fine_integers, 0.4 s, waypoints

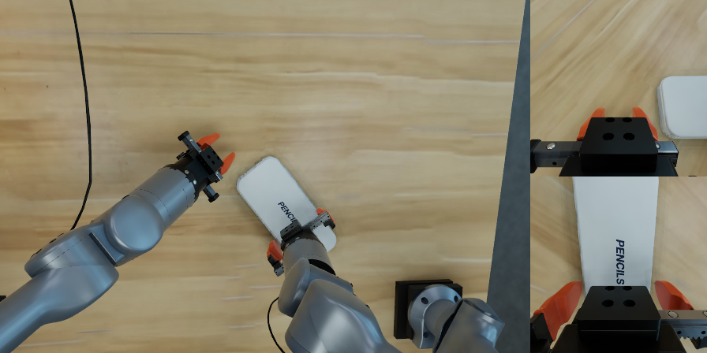R 163 -150 37, 9 -11 -99, 59 -79 14, 91. L 309 -20 58, 37 -49 -79, -80 -60 -1, 32. Camera 341 -15 734, -12 -11 -99, 0 -99 11
16328,-14957,3736,28586,9505,716,9060,30860,-1997,5789,24377,-12196,8454,3166

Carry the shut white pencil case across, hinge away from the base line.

16342,-15126,2316,28564,9497,704,9060,30872,-1999,5778,24389,-12181,8451,3200
